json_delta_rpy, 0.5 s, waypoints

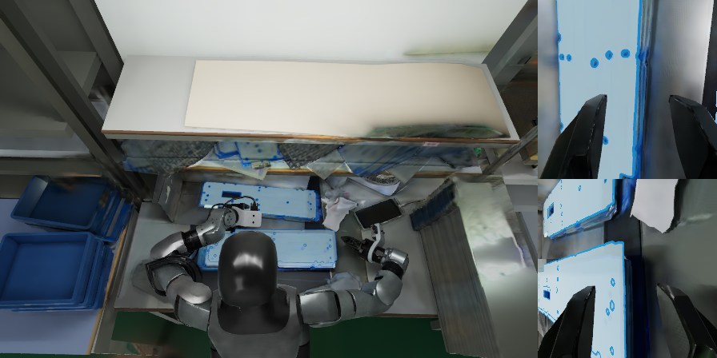R 241 -289 57, 54 70 -46, -2 -54 -84, 37. L 327 40 77, 42 -41 -81, -87 7 -48, 39. Camera -101 -15 1084, 49 -2 -87, 0 -100 2

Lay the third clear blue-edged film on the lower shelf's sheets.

{"right": {"position": {"x": 0.6, "y": 0.2, "z": 0.6}, "rotation": {"roll": 0.1, "pitch": -0.1, "yaw": 0.0}, "grip": 0.46}, "left": {"position": {"x": -5.2, "y": -1.2, "z": 10.2}, "rotation": {"roll": 0.0, "pitch": -0.6, "yaw": -0.3}, "grip": 0.49}}
